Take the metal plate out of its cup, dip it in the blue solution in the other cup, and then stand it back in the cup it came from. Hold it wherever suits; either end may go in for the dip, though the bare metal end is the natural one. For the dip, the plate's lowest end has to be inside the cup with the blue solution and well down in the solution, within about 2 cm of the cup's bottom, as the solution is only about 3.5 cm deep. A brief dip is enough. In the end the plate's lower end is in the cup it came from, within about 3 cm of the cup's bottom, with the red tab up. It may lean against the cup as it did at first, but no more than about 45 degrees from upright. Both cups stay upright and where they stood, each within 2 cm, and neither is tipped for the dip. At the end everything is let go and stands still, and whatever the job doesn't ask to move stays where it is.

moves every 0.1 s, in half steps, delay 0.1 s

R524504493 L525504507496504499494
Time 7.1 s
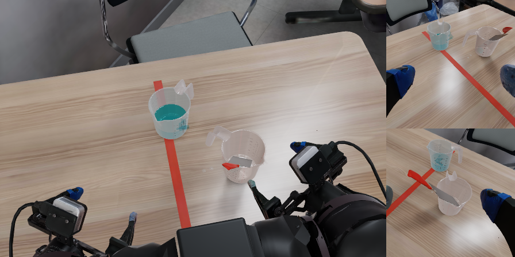C557 R534686355439532573574488567094e580655266 L470684336542527586590499456094e448655239

R548510483 L552504517492506500494
R557514483 L568502526492508500485
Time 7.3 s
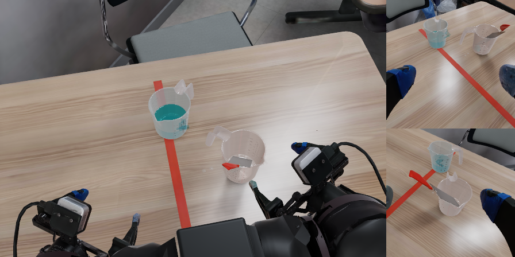C557 R537686353438531573573488567094e581653265 L475687336545532583589497454089e448657240

R550514484 L572496529492508498487
R544510487 L572498529492508498493
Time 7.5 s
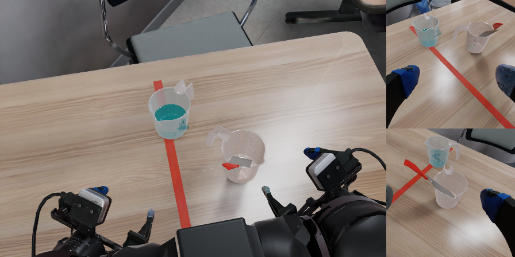C557 R542687352439531573573488567094e582651264 L482688338548535581587495451078e449661244

R530510492e522474504 L547494522496504499500
R515508497e523480509 L546496524496504499488
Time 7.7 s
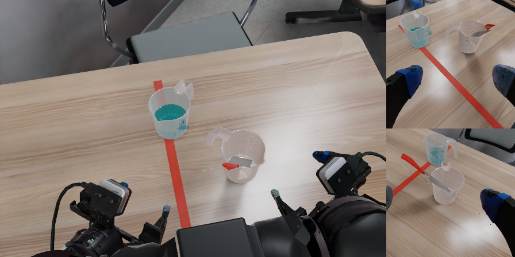C557 R545688351439531573574488566094e583649264 L488688340550537578585494448077e451664247

R504504499 L556504526492506498488
R504504499 L571502531491510496493
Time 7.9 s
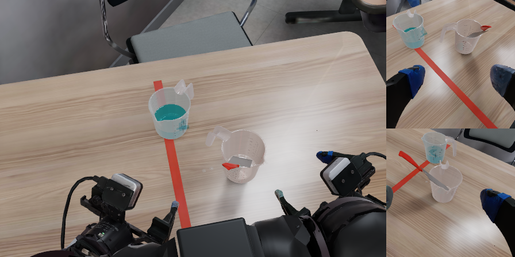C557 R545688351439532572573488567094e585648265 L493688342552539576584493446066e453667250

R504504501 L546502524492504498500
R504504501 L546502526494504499487
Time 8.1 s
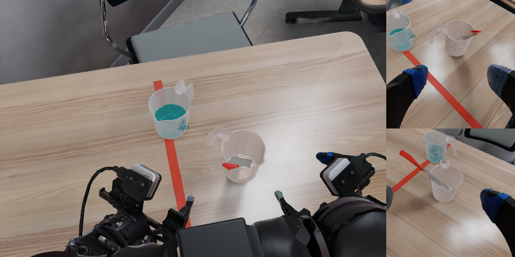C557 R545688351439532572573488567094e585647265 L499689344554542573582491444065e455670254

L550508525492506500487
Re509492506 L552506527492506498493
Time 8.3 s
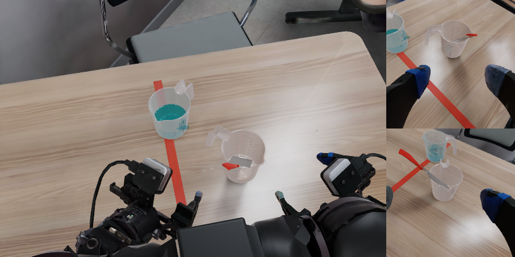C557 R546688351439532573574489567094e585647265 L504690346556544570581489442054e458673258

Re511492506 L540504523494504499500
L529502518494502499500
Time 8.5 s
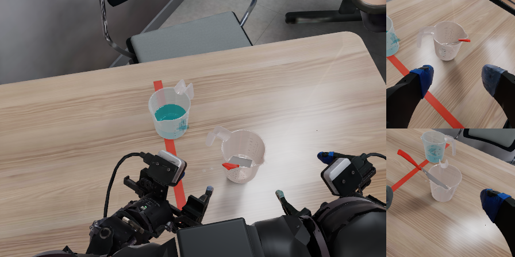C557 R546688351439532573573488567094e586647265 L508691348557546568580488441053e460674262

L523502517496502499493
L519504516496500499493
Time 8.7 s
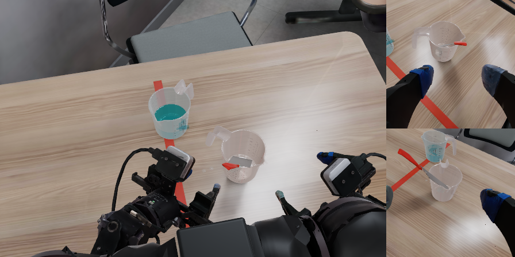C557 R546688351439532573573488567094e586647265 L510692349558547566579487440051e461675264

L516504513
L514502511498500500500
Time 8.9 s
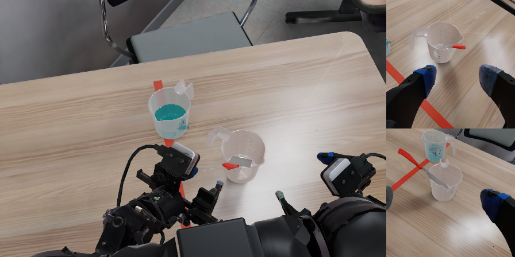C557 R546688351439532573574488567094e586646265 L512692350558548565579486440047e462676266

L512502511498502500500e496504522
L512502511e494502521
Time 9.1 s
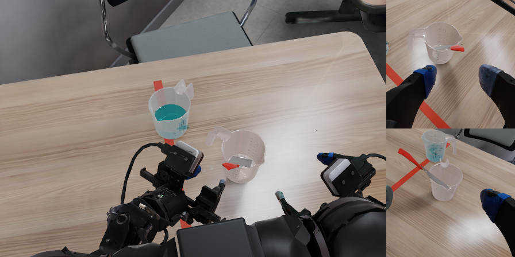C557 R546688351439532573574488567094e586646265 L513693351559548565578486439047e462676268

L512502513496500499500
L511502508
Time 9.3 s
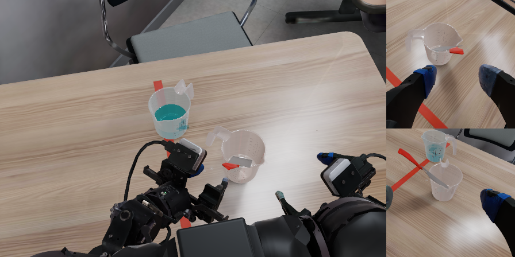C557 R546688351439532573574488567094e586646265 L514694352559550564578486439047e462676269

L507498507
L503496505
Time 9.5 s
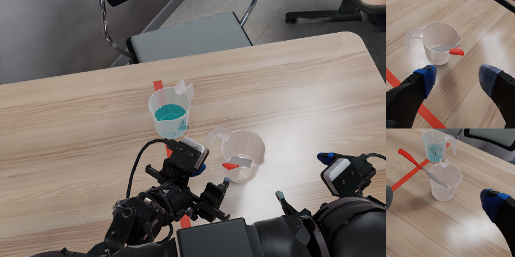C557 R546688351439532573574488567094e586646265 L515694352559550563578486439047e462677270

L501496504
L500496502
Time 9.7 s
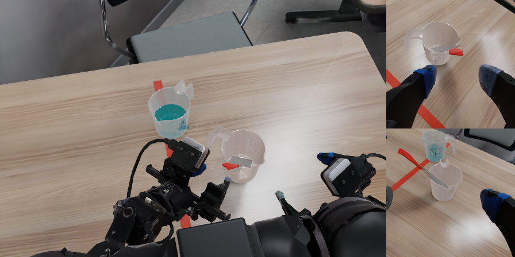C557 R546688351439532573574488567094e586646265 L515694352559550563578486439047e463677270

L502494502
L502496502
hold
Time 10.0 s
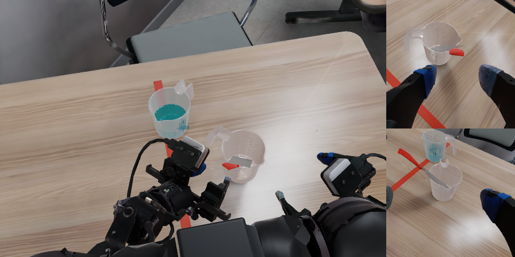C557 R546688351439532573574488567094e586646265 L515694353559550564578485439047e463677270

hold
hold
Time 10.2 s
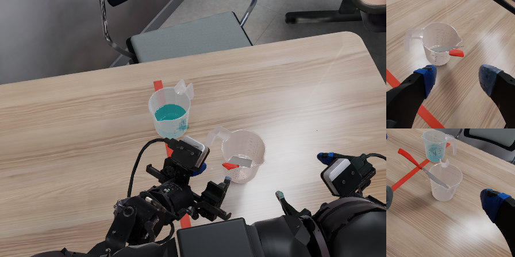C557 R546688351439532573574488567094e586646265 L515694353559550564578485439047e463677271

L508504510500500500495
L515512517500500500495
L518518520500500500491
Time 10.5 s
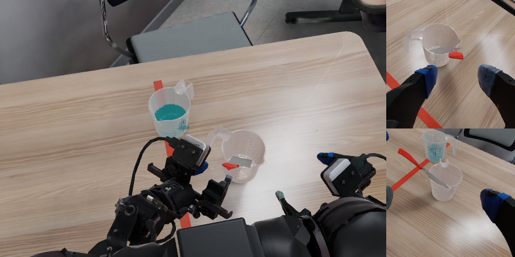C557 R546688351439532573574488567094e586646265 L516694354560550563578484439042e464677272

L516518520500498500493
L515514517e493500523
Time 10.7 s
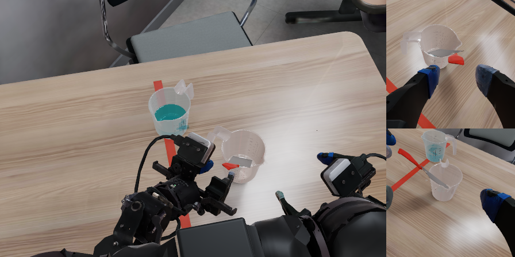C557 R546688351439532573574488567094e586646265 L518696356559550564578484440036e465677274

L510510512e485500521
L504510509502502502495
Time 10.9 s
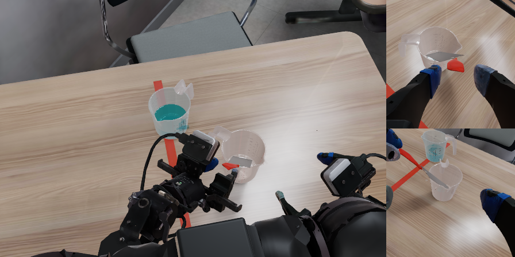C557 R546688351439532573574488567094e586646265 L520696358559549564578484440036e464677276

L506512509500500502495
L508510510
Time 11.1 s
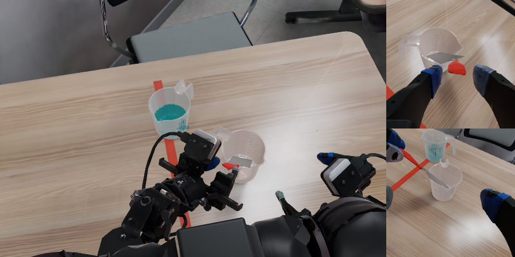C557 R546688351439532573574488567094e586646265 L520698358559550564578484440032e464677277

L510508510
L506506509e489498516
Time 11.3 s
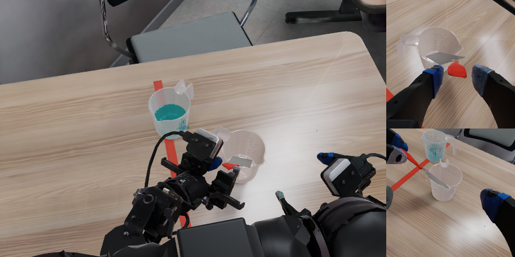C557 R546688351439532573574488567094e586646265 L521698359559550564578484440031e464677278

L501504504500500500482e485498511
L498504502502500502482
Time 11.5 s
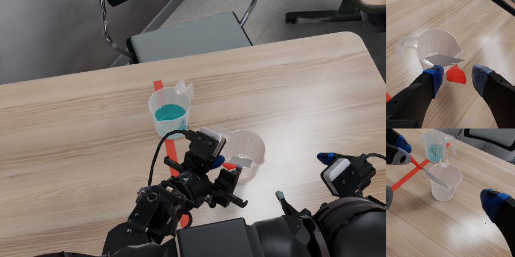C557 R546688351439532573574488567094e586646265 L522698360559549564578484440024e464677279

L496504499500500502489
L498504500500500500494
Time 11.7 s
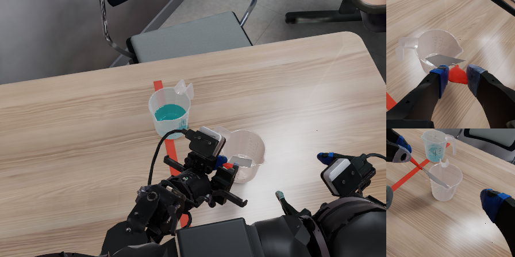C557 R546688351439532573574488567094e586646265 L522698360559549564578484440019e464677280

L498504500500500500494
L498504500500500502494
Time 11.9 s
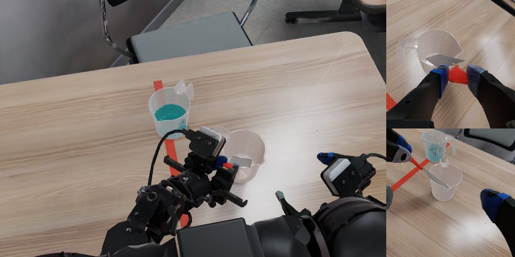C557 R546688351439532573574488567094e586646265 L522698360559549564579484440019e464677280

L498504498500500502504
hold
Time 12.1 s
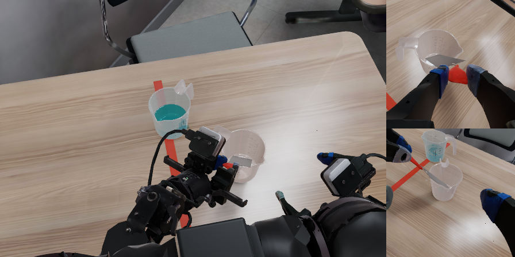C557 R546688351439532573574488567094e586646265 L522698360559549564578484440019e463677280

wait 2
L500478508493500503500
L503456515487500503500
L504418521481500502500
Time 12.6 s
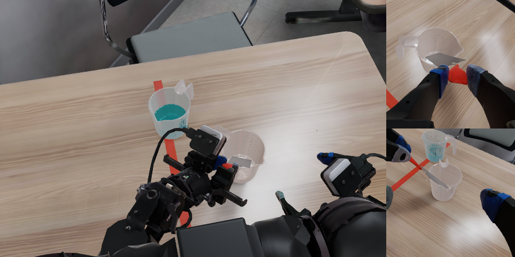C557 R546688351439532573574488567094e586646265 L521697360557556560579483441019e464677283

L505384524482502500500e506482587
L505362524486502497500e497472604
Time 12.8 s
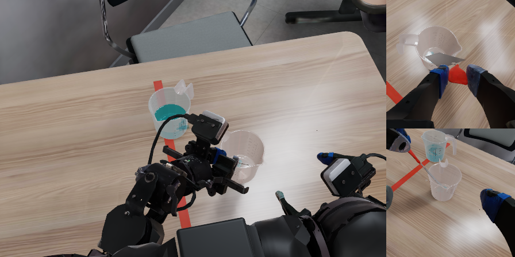C557 R546688351439532573574488567094e586646265 L521688362556562555579478443019e465675290

L501364516490502500500
L484388527490500498500
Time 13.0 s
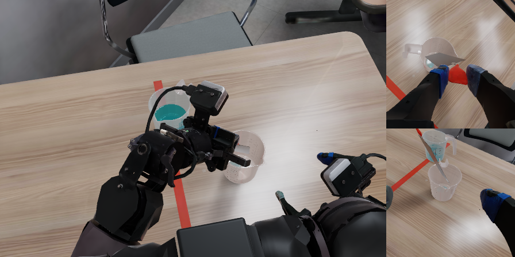C557 R546688351439532573574488567094e586646265 L520677363556566551579476444019e465672300

L464406548493494496500
L447450558492490498500e459452561
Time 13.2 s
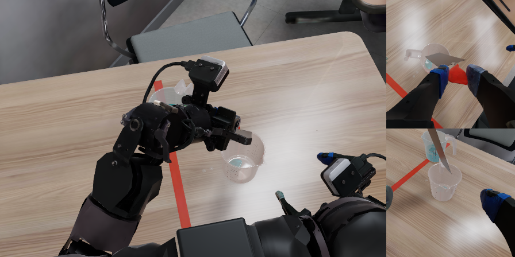C557 R546688351439532573574488567094e586646265 L517667368555567550580474446019e464668307

L448480555494492499500e449460540
L439498557495490503500
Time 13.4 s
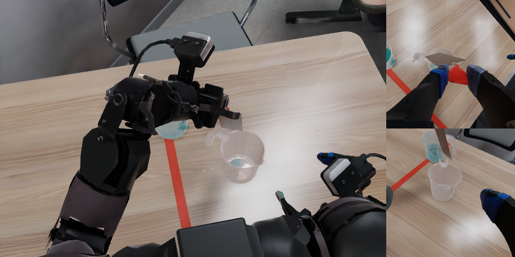C557 R546688351439532573574488567094e586646265 L512665373554568550582473449019e461664312

L468494534498494500500
L470490537500496500500
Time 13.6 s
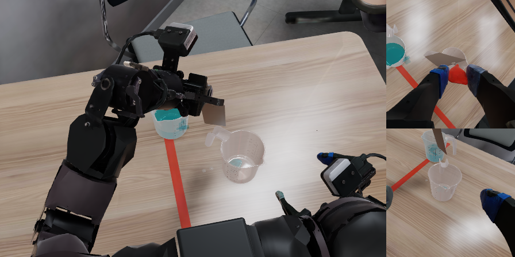C557 R546688351439532573574488567094e586646265 L507665377552570550584472453019e458662313

L460492543498496500500e463464521
L445490556498492500500e454454525
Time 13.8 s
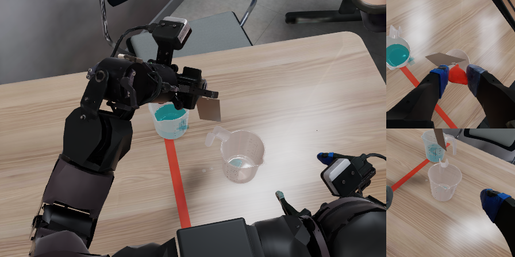C557 R546688351439532573574488567094e586646265 L504665381552569549583470453019e455659315

L461494539499494504500
L471494533498496502500
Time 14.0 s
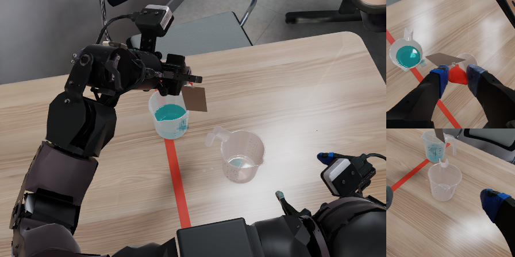C557 R546688351439532573574488567094e586646265 L498665386548571551586471458019e452656317

L472494535498498500500
L468492538498496500500
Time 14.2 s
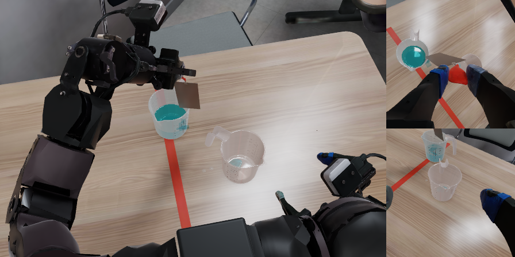C557 R546688351439532573574488567094e586646265 L495665389547572550587471459019e451654318

L475490534498498500500e484466517
L483490525e483468513
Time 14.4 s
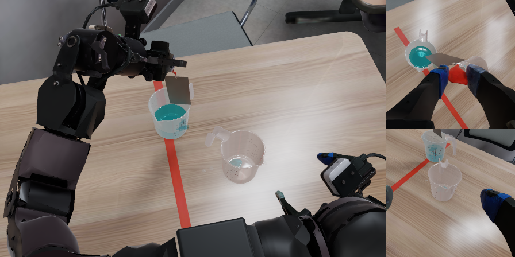C557 R546688351439532573574488567094e586646265 L493664392548572550587470461019e450651320

L481492521500500502500
L489494516
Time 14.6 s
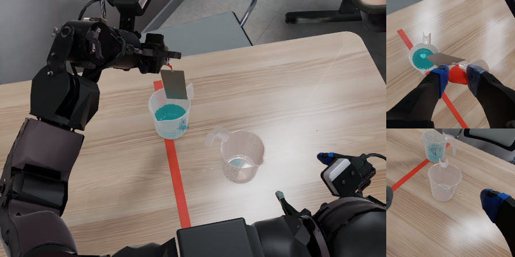C557 R546688351439532573574488567094e586646265 L490664394546573550588470462019e449649321

L493494513500500500500
L498492512
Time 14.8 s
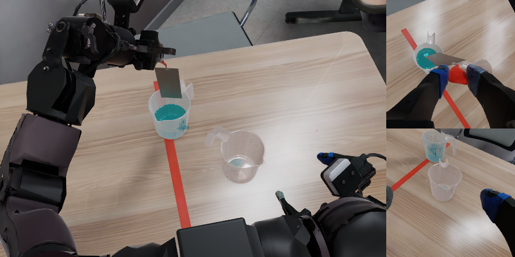C557 R546688351439532573574488567094e586646265 L488664395545574550588471464019e449648322

L500492512
L500492512502502498500
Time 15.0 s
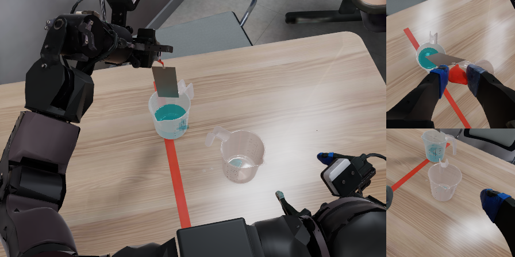C557 R546688351439532573574488567094e586646265 L487664396545574550589471464019e449647322

L500492512e494480507
L502492509e493482507
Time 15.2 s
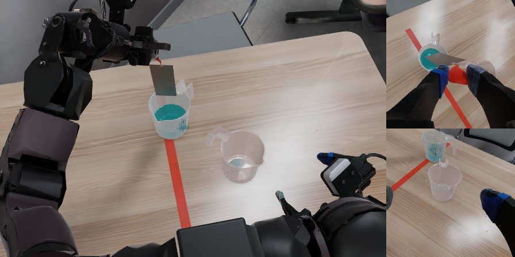C557 R546688351439532573574488567094e586646265 L487664397546574549588469464019e449646323

L501492504
L502494500
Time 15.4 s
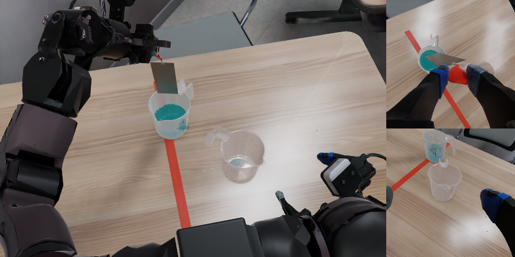C557 R546688351439532573574488567094e586646265 L486664398545574550589470464019e448645323

L506494499
L506494501
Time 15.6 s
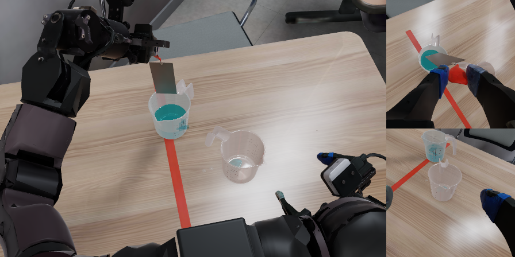C557 R546688351439532573574488567094e586646265 L486664398545574550589470464019e448645323

L508494502
L506494501
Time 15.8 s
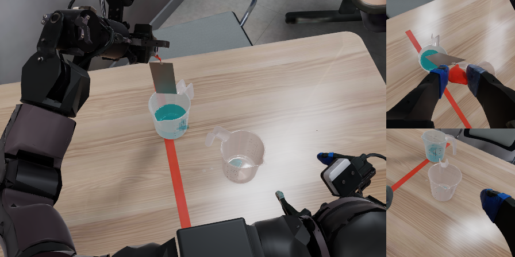C557 R546688351439532573574488567094e586646265 L486664398545574550588470464019e448645323

L504498501
hold
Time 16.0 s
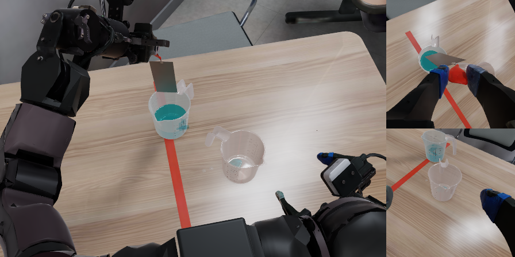C557 R546688351439532573574488567094e586646265 L486663398546574550588470463019e448644323

hold
hold
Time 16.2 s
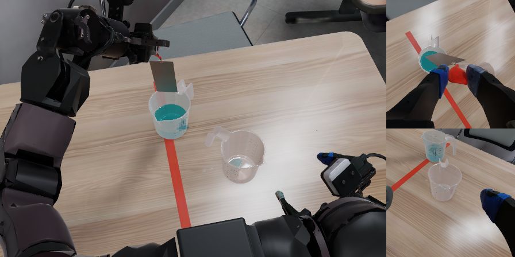C557 R546688351439532573574488567094e586646265 L486663398546574550588470463019e448644323

L507518497496500501500
L509536496
L507560495
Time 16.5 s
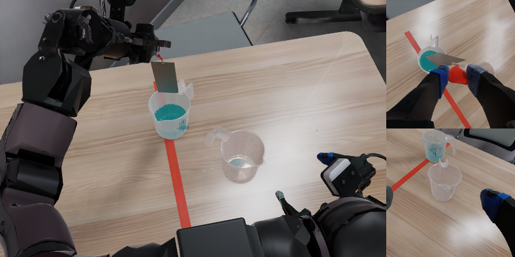C557 R546688351439532573574488567094e586646265 L488665398546574550588470463019e449645323

L501580496
L499568494
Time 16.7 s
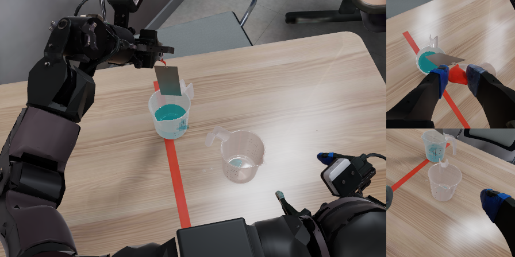C557 R546688351439532573574488567094e586646265 L488671398546573550588470463019e449647322

L499558494
L500550498
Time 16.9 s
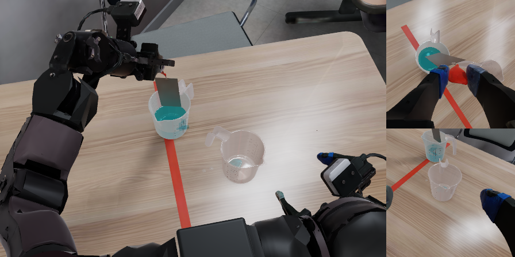C557 R546688351439532573574488567094e586646265 L488676398546574549588470463019e450649321

L498550498
L497548495
